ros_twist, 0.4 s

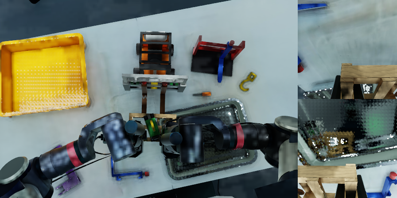R 199 -47 78, 6 20 -98, -97 23 -2, 14. L 223 56 77, -2 -19 -98, 97 -23 2, 14. Camera 172 24 992, 20 -4 -98, -19 -98 0

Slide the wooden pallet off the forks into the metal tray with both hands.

right_twist: {linear: {x: -0.051, y: 0.011, z: 0.001}, angular: {x: 0.00, y: 0.00, z: 0.00}}
right_gripper: {position: 0.000}
left_twist: {linear: {x: -0.051, y: 0.011, z: -0.001}, angular: {x: 0.00, y: 0.00, z: 0.00}}
left_gripper: {position: 0.000}
